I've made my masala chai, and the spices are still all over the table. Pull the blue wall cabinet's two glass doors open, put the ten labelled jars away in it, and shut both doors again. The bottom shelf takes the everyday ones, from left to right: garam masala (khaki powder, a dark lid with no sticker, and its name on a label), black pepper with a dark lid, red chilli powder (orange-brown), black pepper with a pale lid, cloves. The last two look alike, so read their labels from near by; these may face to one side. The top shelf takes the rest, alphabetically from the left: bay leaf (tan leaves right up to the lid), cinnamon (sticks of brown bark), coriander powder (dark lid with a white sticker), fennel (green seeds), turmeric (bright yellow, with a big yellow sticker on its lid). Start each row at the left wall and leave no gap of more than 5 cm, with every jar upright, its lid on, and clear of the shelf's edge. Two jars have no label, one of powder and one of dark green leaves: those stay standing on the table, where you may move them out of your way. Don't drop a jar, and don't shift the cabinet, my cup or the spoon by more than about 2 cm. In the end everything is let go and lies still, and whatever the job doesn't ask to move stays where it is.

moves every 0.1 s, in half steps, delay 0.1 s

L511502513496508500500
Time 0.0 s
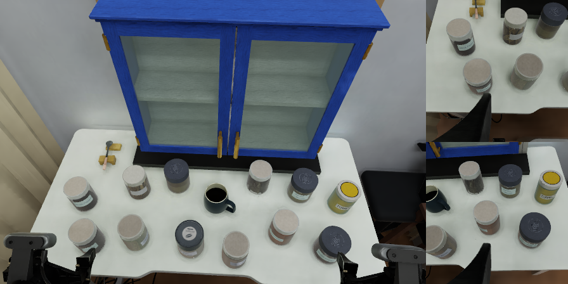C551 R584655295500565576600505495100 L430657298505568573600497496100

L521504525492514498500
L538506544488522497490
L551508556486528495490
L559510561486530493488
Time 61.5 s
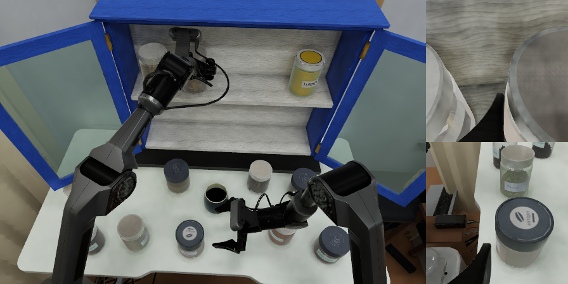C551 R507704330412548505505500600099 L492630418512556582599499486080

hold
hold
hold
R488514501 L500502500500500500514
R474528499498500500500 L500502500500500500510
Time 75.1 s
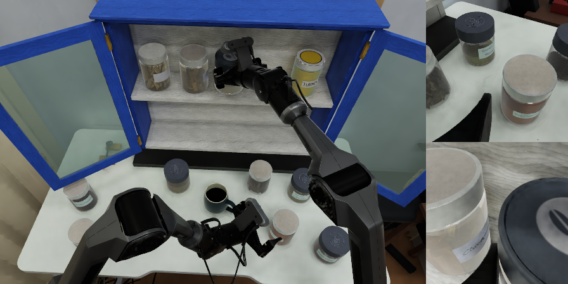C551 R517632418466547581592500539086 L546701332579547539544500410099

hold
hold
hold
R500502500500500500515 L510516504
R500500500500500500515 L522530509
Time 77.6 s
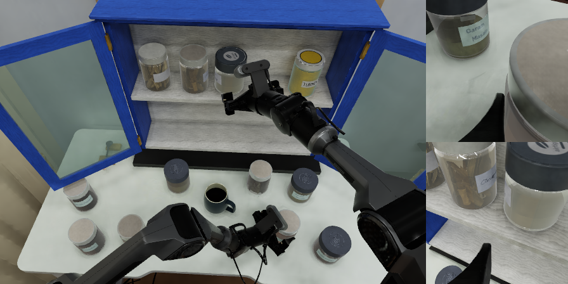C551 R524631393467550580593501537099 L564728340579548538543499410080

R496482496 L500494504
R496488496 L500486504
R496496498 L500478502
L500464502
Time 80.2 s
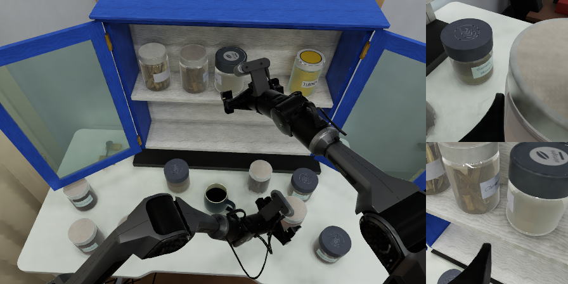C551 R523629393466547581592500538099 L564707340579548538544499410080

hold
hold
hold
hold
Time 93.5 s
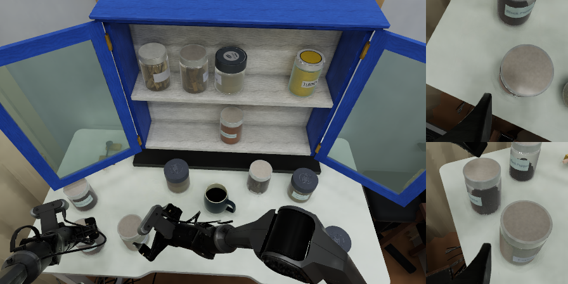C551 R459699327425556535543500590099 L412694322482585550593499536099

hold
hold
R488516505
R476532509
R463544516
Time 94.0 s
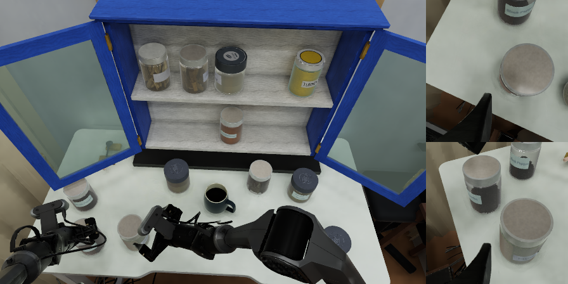C551 R458702328426557535543500590099 L412694322482585550593499535099

R455546520
R453546520
R453546520
R453548520
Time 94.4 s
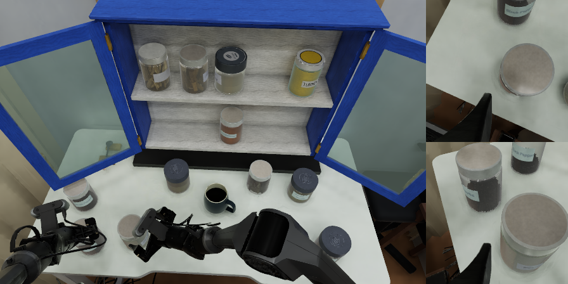C551 R451712330425556535543500590099 L412694322482585550594500535099

R455550520
R457550520
R461550518
R467544516
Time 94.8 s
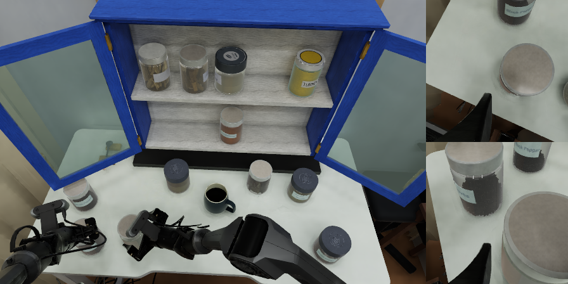C551 R444721334425555536543500590099 L412694322482585550594499535099

R471536513
R480520509500498498493
R490508504500498498493
R494498502
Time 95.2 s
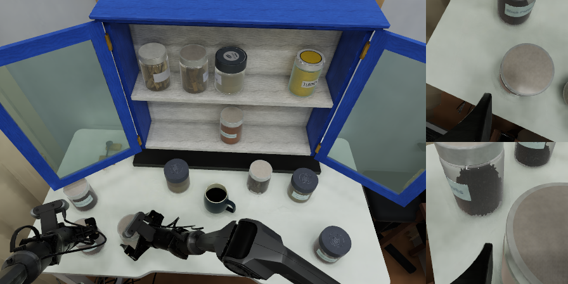C551 R441726335425556535543500590093 L412694322482585550593499535099

R496496502
R496496502
R496496502
R496496502500500500461
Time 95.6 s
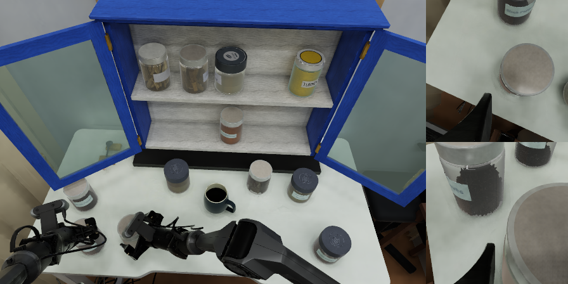C551 R441726335425556535542500591093 L412694322482585550593499535099

R498498500498500500461
R500498500498500500476
R500500500498500500476
R500500500500500500476
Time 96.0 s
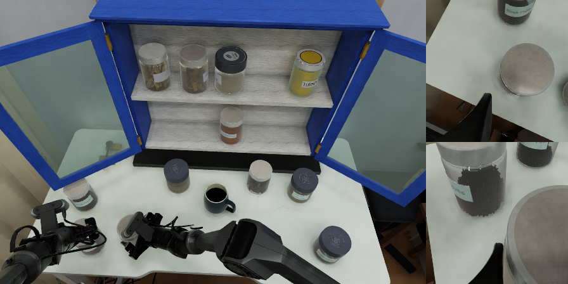C551 R441726335425556535542500591079 L412694322482585550593499535099

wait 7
R500490500
R502482500
R502466500
R500452500
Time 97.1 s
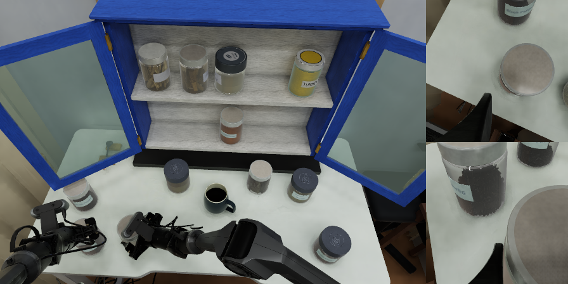C551 R441726335425557534542500591079 L412694322482585550593499535099

R498430502
R492408504502500506490
R490386504502500508490
R490372504502500508490
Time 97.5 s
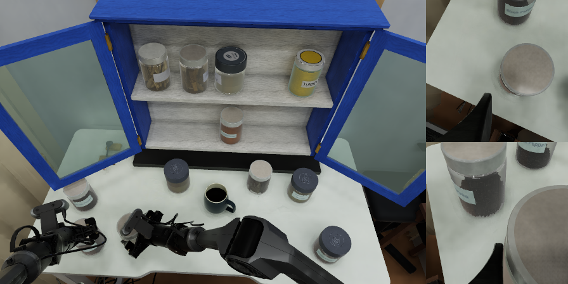C551 R442717334427559534542500591079 L412694322482585550593499535099

R492402502502500508490
R494438502502500506490
R496468504
R498482502
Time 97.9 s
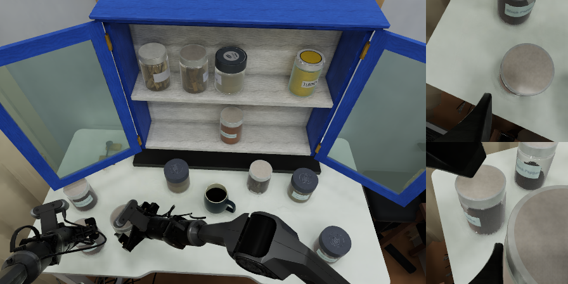C551 R441707334426558534542501591079 L412694322482585550593499535099

R496478502
R496476504502500506490
R496478504502500506490
R494480504502500506490
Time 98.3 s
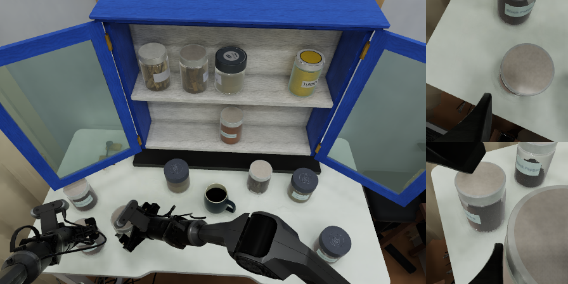C551 R441707334426558534542501591079 L412694322482585550593499535099

R494484504
R496490504
R498494504
R498496502
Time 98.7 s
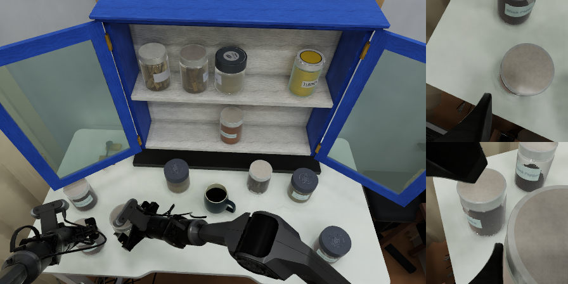C551 R441705334425557534542501591079 L412694322482585550593499535099

hold
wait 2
R513484517498504498490 L498516506500498498500
R526468535496508496490 L496530510
R538456550494514494490 L493542518
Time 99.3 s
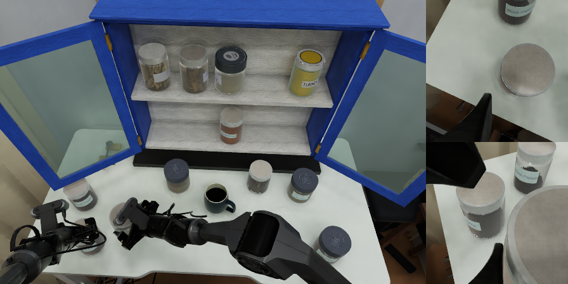C551 R442702336425556535543502590079 L411696322482585549593499536099

R547454556492516492490 L493548520502500500500
R546462550492516490490 L489544521
R548464548492516490490 L489546521
R550464546492516490490 L489548523
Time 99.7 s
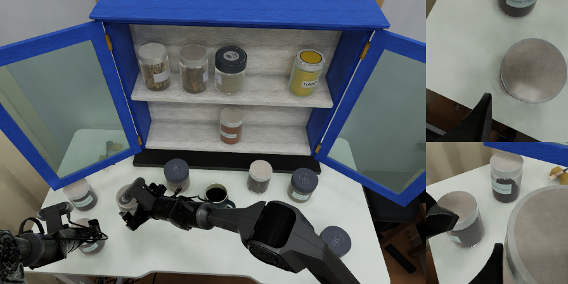C551 R448692346429558540551503586079 L410704325483586547593498536099

R546468542494516490490 L491546522504500504500
R550468542492518490490 L489548523
R554466543492518492490 L489554525
R546470536494516492490 L491544524
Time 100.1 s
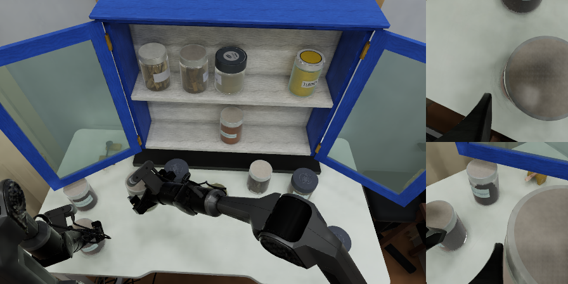C551 R455685354435561545559504581079 L409714326483587546593499537099

R548466538496516492490 L489544531506502504500
R554466537496518492490 L490548535506502504500
R543474528498514492490 L491538530506502504500
R548470532498516494490 L491530528508502504500
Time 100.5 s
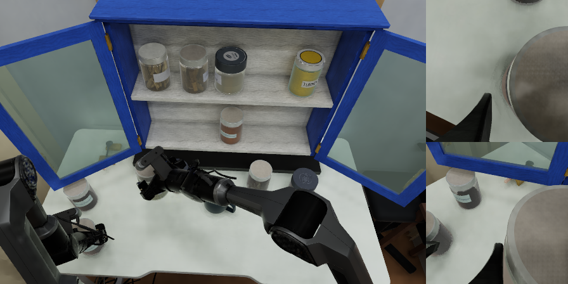C551 R462678360439562550566504575079 L408723329482587546593499537099

R554470533496518492490 L491528526508502504500
R545480526496516492490 L493520522506502504500
R551478528496518492490 L495508520506502502493
R556472531498518494490 L497500516504502502493
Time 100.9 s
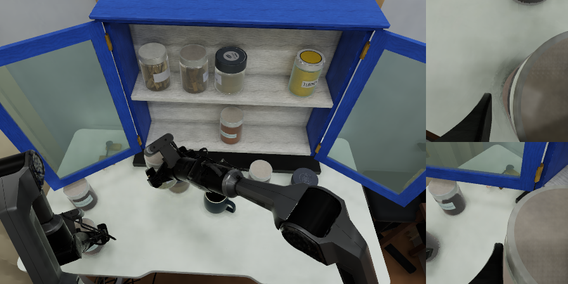C551 R469673365445564554572504569079 L407726331482586548593499537097

R564464535498522494490 L499498512504500502460
R572462537498524492490 L500498510504502502461
R574464534498524492490 L498498510504500502475
R574466532498524492490 L498498508502500502475
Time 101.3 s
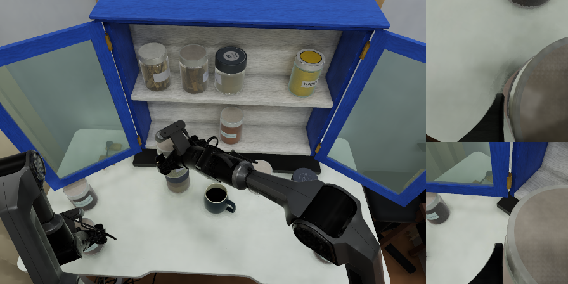C551 R478665371452564560579503561079 L407726332481585549593499537080

R576464530498524492490 L500498506502500500489
R577466528498526492490 L500500504502500500489
R577464526498526494490 L500490502500500500489
R577464526498526494490 L500480502
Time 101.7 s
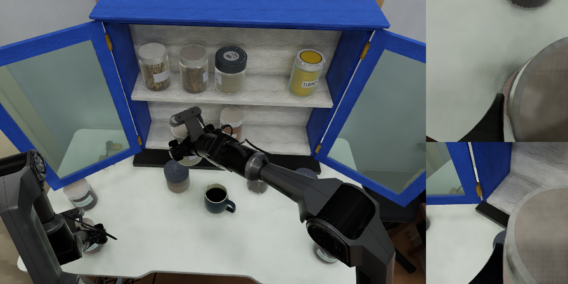C551 R489657377461564566587502550079 L407726332481585549593499537080

R579464524498526494490 L500464502
R581464522500526494490 L498450502
R581462520500528494490 L500434498
R581462518500528494490 L502424492
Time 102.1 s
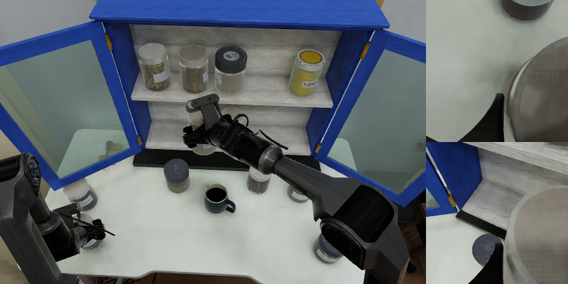C551 R501649381470563571592501538079 L406719335481584551593499537080

R583464516500528494490 L503418486
R583462514502528496490 L505416484
R559474509502520496490 L505446484
R560474505500520496490 L503474486
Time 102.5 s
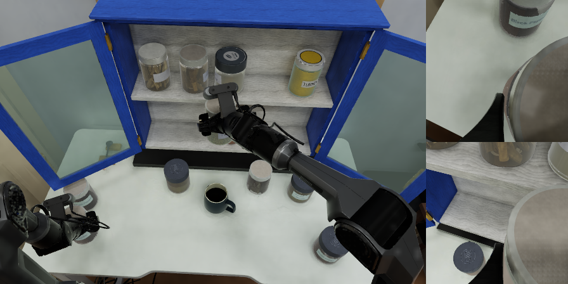C551 R512642383479562576597501526079 L407706333481585549593499537080

R566476505500522496490 L502490496
R580472504500528496490 L498492502
R588466504500530496490 L498492504
R588468500500530494490 L498492502
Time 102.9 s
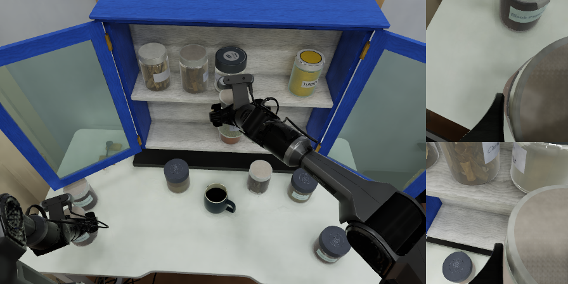C551 R522635384488560579599501515079 L407706332482586548593499537080

R588468500500530496490 L498492502
R588466504502532496490 L498496502
R588466508504532498490
R581470526504530496490
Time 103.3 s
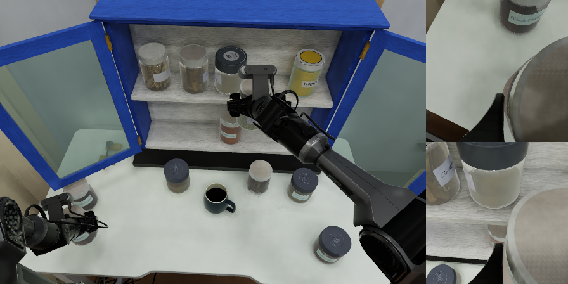C551 R534629385499558581600501500079 L407705332481585548593499537080

R574472542504528498490
R555486561502520496490
R538508574498514496490
R522528579494508494490
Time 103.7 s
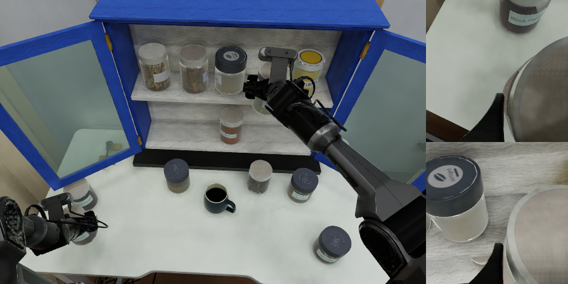C551 R543622394508554584599504489079 L407705332481585548593499537080

R512536576492504494490
R507534552492502494490
R506532544492502494490
R506528540494502494490
